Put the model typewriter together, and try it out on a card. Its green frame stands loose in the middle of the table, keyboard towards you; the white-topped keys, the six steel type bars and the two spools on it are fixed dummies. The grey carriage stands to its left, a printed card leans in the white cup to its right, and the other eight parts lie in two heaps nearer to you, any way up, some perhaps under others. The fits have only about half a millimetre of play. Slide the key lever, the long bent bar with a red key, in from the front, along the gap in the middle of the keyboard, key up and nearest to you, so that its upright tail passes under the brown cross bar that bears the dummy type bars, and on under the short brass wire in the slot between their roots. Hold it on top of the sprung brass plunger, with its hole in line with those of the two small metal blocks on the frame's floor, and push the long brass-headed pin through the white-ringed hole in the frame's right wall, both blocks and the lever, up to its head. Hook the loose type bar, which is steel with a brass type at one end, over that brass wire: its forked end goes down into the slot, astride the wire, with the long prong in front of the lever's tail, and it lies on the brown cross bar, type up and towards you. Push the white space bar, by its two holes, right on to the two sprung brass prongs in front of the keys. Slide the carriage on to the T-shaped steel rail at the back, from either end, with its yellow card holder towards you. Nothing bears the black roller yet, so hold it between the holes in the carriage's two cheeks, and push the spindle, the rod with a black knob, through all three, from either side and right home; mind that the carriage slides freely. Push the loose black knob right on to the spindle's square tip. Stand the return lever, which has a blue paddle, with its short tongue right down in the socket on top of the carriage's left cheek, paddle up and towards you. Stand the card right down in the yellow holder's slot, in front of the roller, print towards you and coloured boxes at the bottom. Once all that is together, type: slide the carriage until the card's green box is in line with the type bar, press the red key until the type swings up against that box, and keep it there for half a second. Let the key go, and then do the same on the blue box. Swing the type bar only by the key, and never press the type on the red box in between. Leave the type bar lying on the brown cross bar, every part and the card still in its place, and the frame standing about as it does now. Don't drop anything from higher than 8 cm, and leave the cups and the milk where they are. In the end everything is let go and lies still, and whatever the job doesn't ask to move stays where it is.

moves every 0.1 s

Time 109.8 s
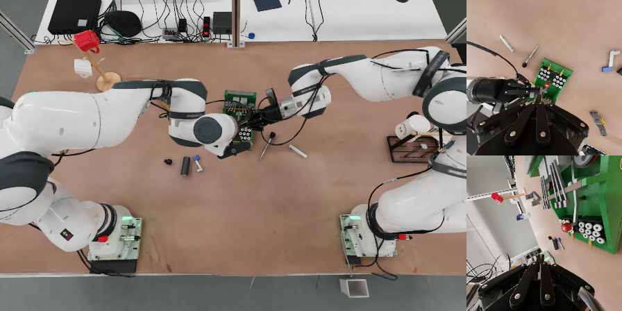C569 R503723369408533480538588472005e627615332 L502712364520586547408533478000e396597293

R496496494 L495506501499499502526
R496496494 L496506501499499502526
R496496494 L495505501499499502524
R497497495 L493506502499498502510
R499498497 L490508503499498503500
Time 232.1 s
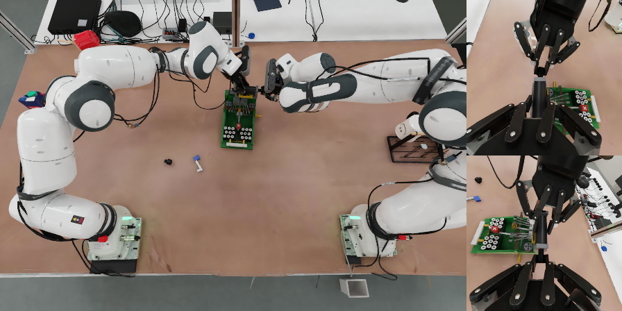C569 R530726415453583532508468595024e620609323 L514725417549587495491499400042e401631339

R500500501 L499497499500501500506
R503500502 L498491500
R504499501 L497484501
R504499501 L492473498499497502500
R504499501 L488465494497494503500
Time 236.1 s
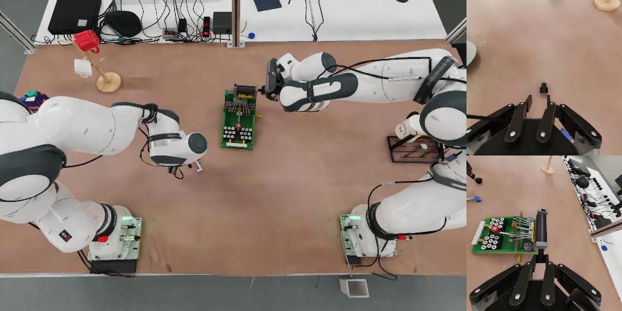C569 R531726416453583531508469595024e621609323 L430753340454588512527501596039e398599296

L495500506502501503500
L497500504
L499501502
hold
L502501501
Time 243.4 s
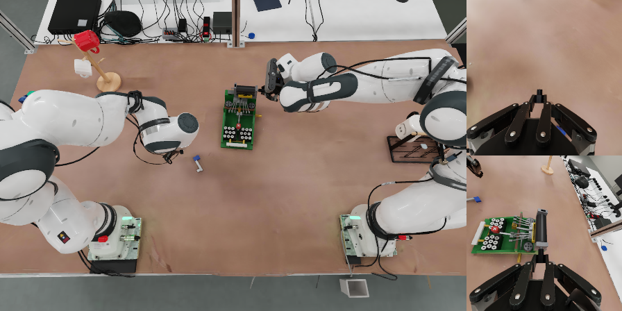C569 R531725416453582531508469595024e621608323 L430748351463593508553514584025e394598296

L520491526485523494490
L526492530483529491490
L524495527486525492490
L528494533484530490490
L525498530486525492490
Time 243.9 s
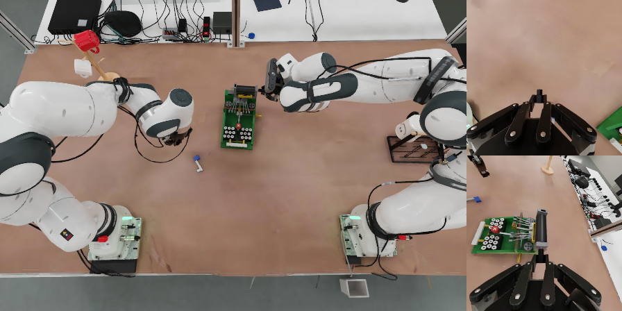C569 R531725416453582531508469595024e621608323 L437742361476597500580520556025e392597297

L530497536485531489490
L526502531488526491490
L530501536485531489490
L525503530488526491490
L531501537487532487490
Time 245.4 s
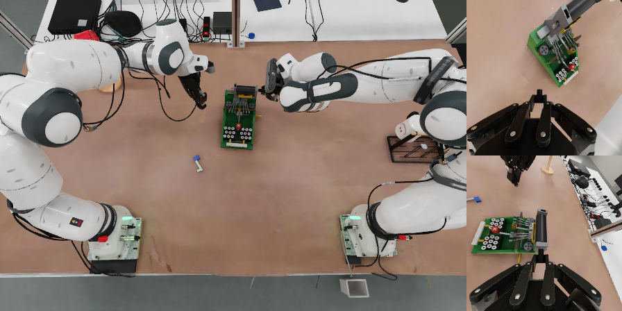C569 R531725416453582531508469595024e621608323 L466725397523593471563464431025e393611323

L553496567501549460490
L553499565503546459490
L547506556502536465490
L541512547502527471490
L530517534500515481490
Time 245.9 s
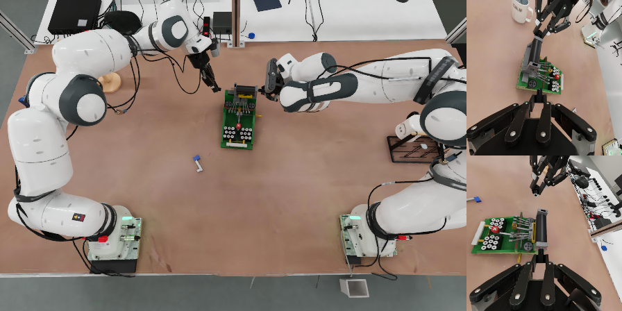C569 R531725416453582531508469595024e621608323 L480720413540582460502455411025e393630341

L522519523498507488490
L512516515497501494490
L506513511497499497490
L502511508
L500510507
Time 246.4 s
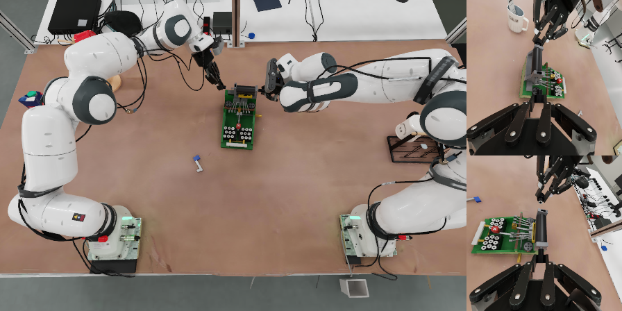C569 R531725416453582531508469595024e621608323 L485722417545578457491456411025e395639346

L500511506
L500512506
L500512506
L500510505
L500507503
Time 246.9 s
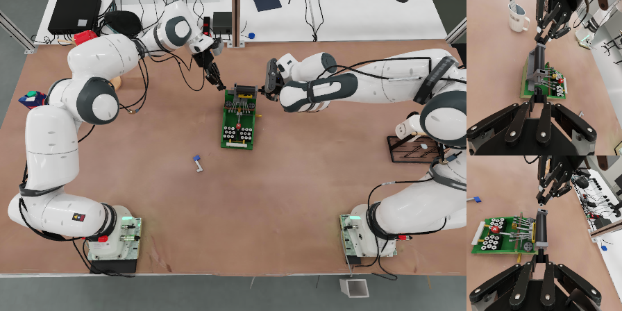C569 R531725416453582531508469595024e621608323 L485725418546577456491455411025e395642347

L500502502
L499498500
L498496499
L497497499
L497499498
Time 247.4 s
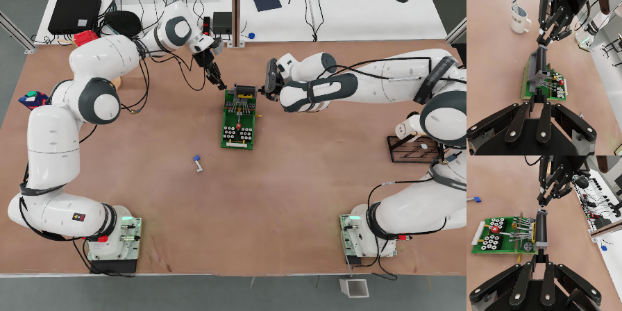C569 R531725416453582531508469595024e621608323 L486725419547576456492453412025e395644348

L496500498
L496500498
L497500498
L497499498
L498499498
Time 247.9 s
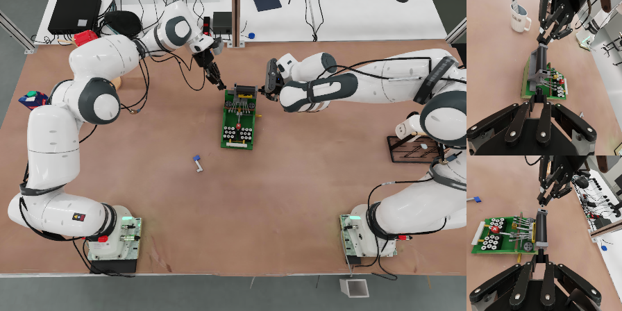C569 R531725416453582531508469595024e621608323 L486725419546577456492454412025e395644348

L498500498
L498500498
L499501498
hold
hold
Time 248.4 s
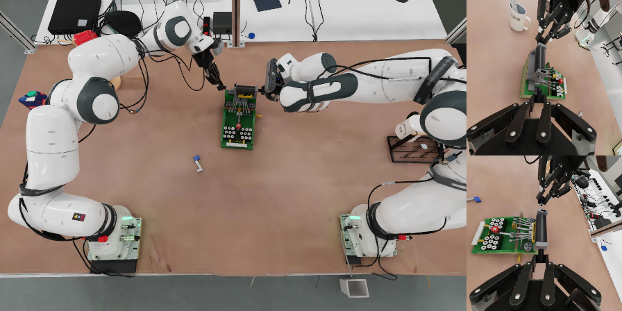C569 R531725416453582531508469595024e621608323 L485725418546577456492454412025e395643348

hold
hold
L501501502
R500501501499499500490 L501501502503500500490
R500501501498499500490 L500501502505500500490
R500501500494500500490 L500501501509500499490
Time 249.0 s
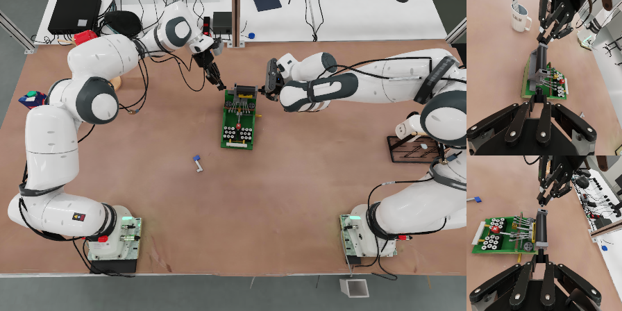C569 R531725415453583531508469595024e621608323 L485725419546578457493455411025e395642348

R499501500490500501490 L498500499513501498490
R499501500487500502490 L496500497517502498490
R499500500484500502490 L493499494519502497490
R499500500483501503490 L493498492519502498490
R498500500482501503490 L493498490519502498490
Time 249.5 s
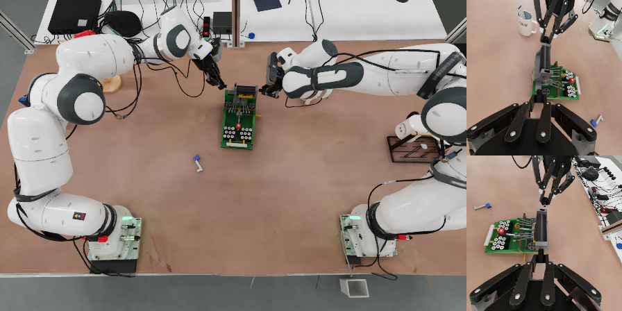C569 R532726415452586517508485599024e623610325 L486726421548585476494477403025e392630341

R498500500482501503490 L494498490515502498490
R498500500482502503490 L496498491511502498490
R497500500484502503490 L497498493506502498490
R496500500485502502490 L500497496503502497490
R495500500489502502490 L502497499501501497490
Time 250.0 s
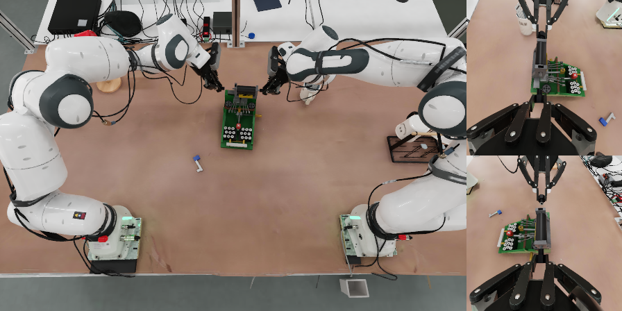C569 R532726415451587500508504600024e625612329 L483726419547587486493488401025e391622336

R495500501492502502490 L504497500501501497490
R495500501495502502490 L505496500500501497490
R495500501496502501490 L505496500500501497490
R495500501497502501490 L504497500
R495500501497502501490 L503498500
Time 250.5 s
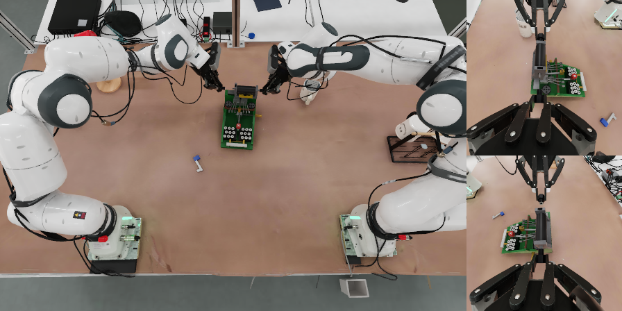C569 R532726415451587497509508599024e625613330 L484726419548587486491489401025e390622336

R495500501
R495500501
R495500501
R495500501
R495500501
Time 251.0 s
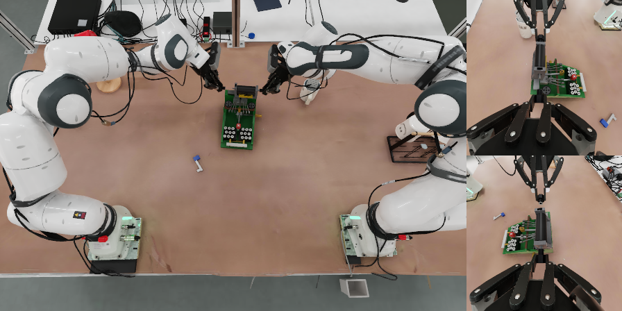C569 R532726415451587495509510599024e624613330 L484726419549586486491489401025e390622336

R495500501
R496500501
R497500501
R498500502
hold
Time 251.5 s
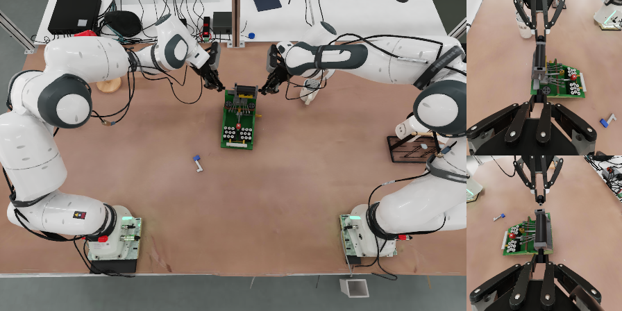C569 R531726415450587495510511599024e624614331 L484726419549586486491489401025e390622336

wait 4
L502500501
L504500501
L507500501
L509500501
L510501501
L512501501499500500490
L513502502
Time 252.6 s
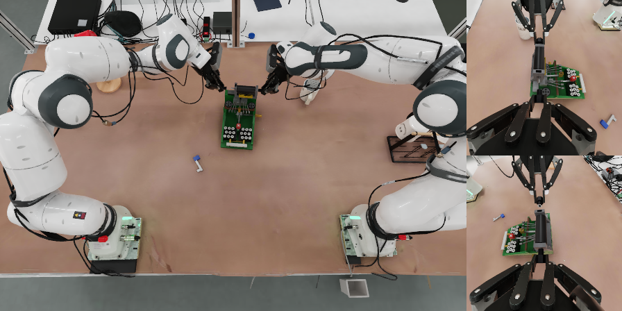C569 R531726415450587496510511599024e624614331 L486725418549586486490490401025e391622336

L512503503
L512504503
L512505503
L511505503498498501490
L510505503498498501490
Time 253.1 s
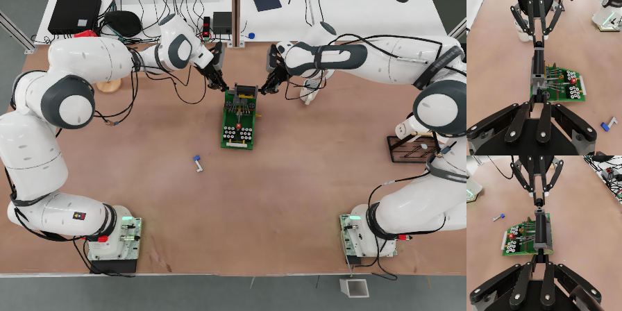C569 R531726415450587496510511599024e624614331 L489724418550586486490490401025e392622336

L508505503498498502490
L506505503498498502490
L505505503
L503505504
L503505504
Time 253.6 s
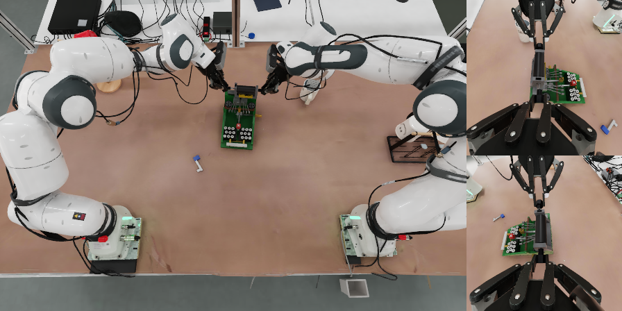C569 R531726415450587496510511599024e624614331 L490724418550585486491489401025e392623336

L502506504
L501505503
L501503502
hold
hold
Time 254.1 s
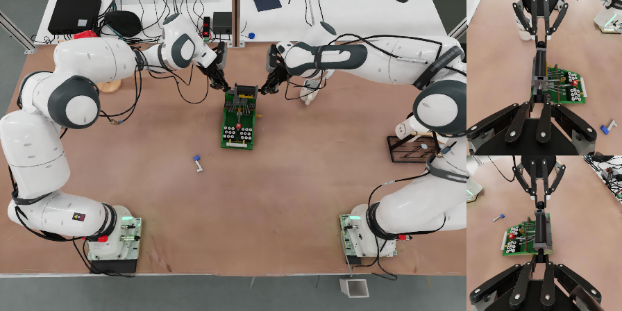C569 R531726415450587496510511599024e624614331 L491726419549586485492487401025e393625337

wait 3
L501500500
hold
L503500499
L504500499
L505500499
L507500499
L509500499
L510500498
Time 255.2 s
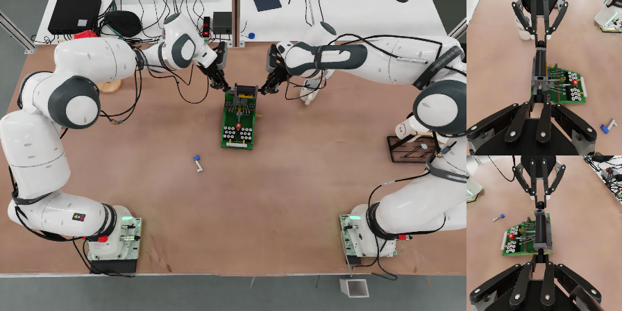C569 R531726415450587496510511599024e624614331 L491726419548587485491488401025e394625337

L512500498
L513500498
L515500498
L500500500500500500490
hold
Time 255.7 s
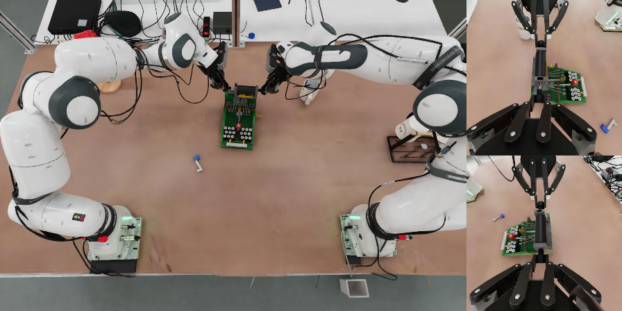C569 R531726415450587496510511599024e624614331 L491726419547587485491488401025e394625337

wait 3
L499500500
L498500500
L496500500500499498490
L495500500
L495500500
L495500500
L495500500
L495500500
L495500499
L496499497
L498498496
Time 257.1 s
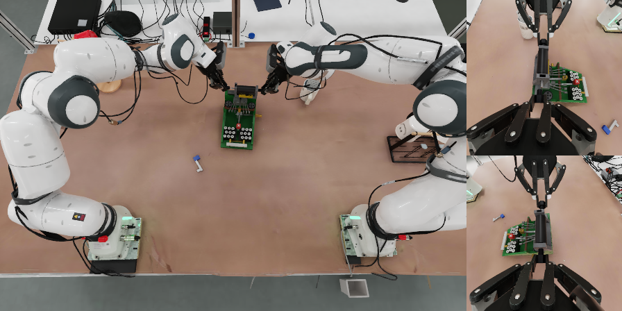C569 R531726415450587496510511599024e624614331 L489726420548586486493488401025e393625337

L499497496
L500496496
L500496497
L499497498
L498497499
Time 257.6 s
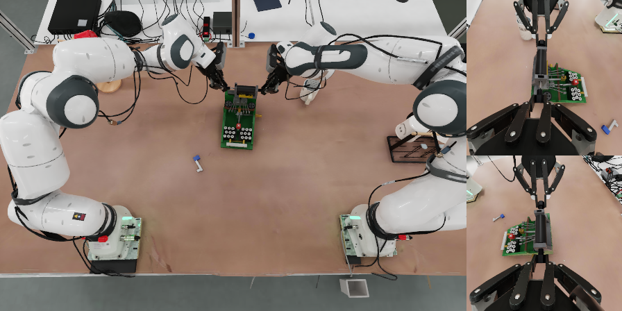C569 R531726415450587496510511599024e624614331 L490726419549586486492488401025e393624337

L498498499
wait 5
L501501501
L502501501
L504501501
L505501501
L506501501
L507501500
L506501501
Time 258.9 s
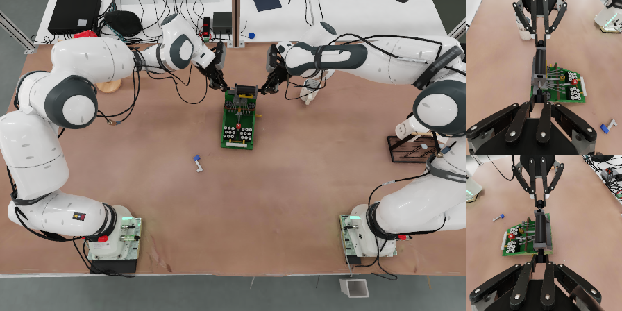C569 R531726415450587496510511599024e624614331 L489725418549586486492488401025e393624337

L506501501
L505502501
L505502501
L505502502
L504502503
L503502504
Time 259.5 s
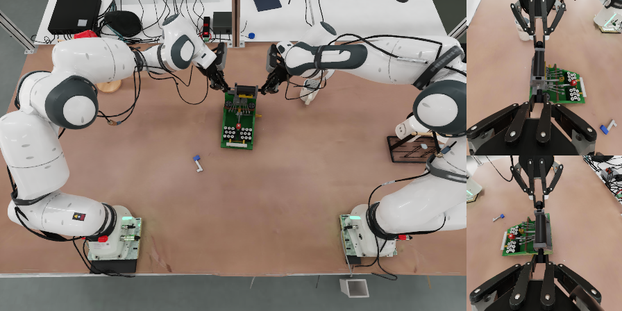C569 R531726415450587496510510599024e624614331 L490725418549586485491488401025e393624337

L502502504
L502502504
L502502503
L502502503
L501501502
hold
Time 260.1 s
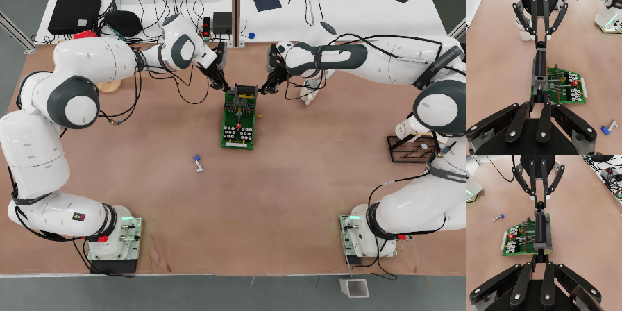C569 R531726415450587496510510599024e624614331 L491726419549586486492488401025e393624337

L500500500
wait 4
L501500500
L502500500
L503500500
L504500500
L505500500
L507500500
L509500500
L511500499
L512500499
L514500499
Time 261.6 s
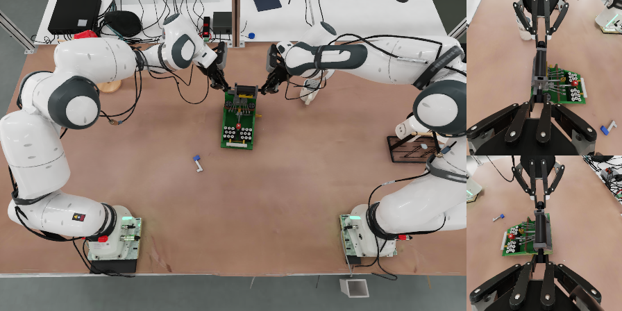C569 R531726415450587496510510599024e624614331 L491726419548586485493487401025e394624337

L515500499
L516500499
L517500499
L500500500500500500490
hold
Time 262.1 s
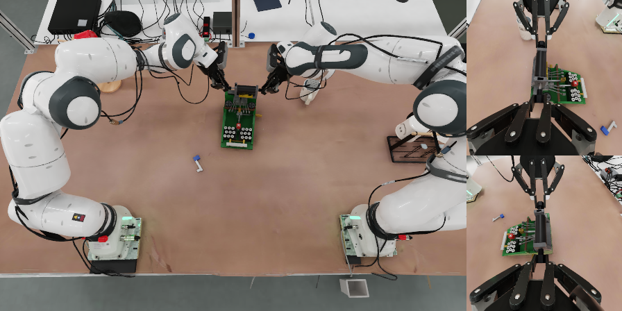C569 R531726416450587496511510599024e624614331 L491726419548586486493487401025e394625337

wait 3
L499500500
L498500500
L496500500
L496500500501500499490
L495500500
L495500500
L495500500
L495500500
L496500500
L496500498
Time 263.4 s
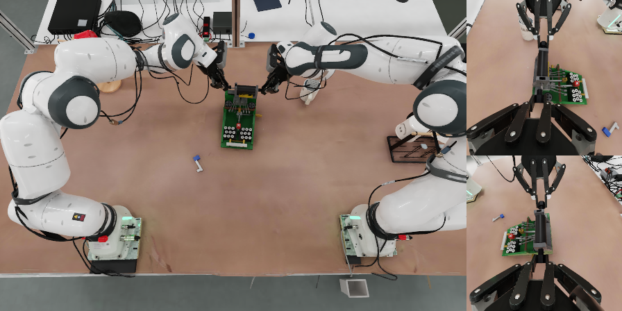C569 R531726416450587496511510599024e624614331 L491726420549586487494488401025e394625337

L496500496
L496500496
L497499497
L497498498
L498497499
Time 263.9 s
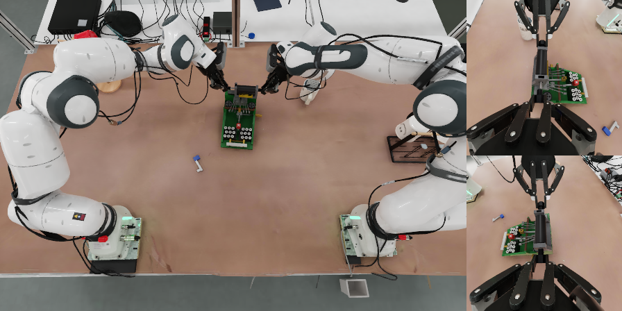C569 R531726416450587496511510599024e624614331 L490726419549586486493488401025e393625337

L498497499
L498497499
L498498498
L498499498
L498499498
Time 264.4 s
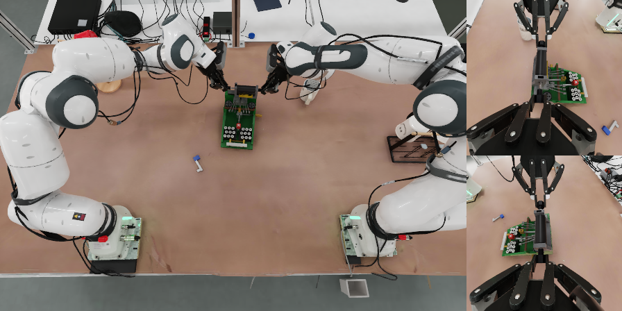C569 R531726416450587496511510599024e624614331 L490726419549586486493489401025e393624337

L499500499
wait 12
L503500500
L504500500
L505500500
L505500500
L505500501
L505500501
L504500501
L504500502
